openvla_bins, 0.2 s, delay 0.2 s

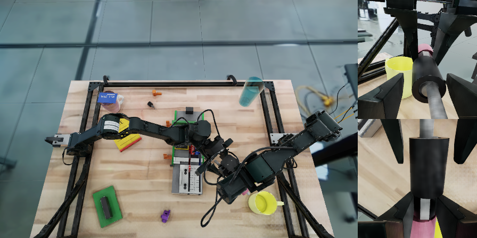R 211 229 737, 1 42 91, 72 -63 28, 20. L 180 196 756, 68 70 -22, -72 59 -37, 43. Camera 937, -1 -42 -91

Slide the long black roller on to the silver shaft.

128 128 128 128 128 128 0 125 125 130 128 128 128 139
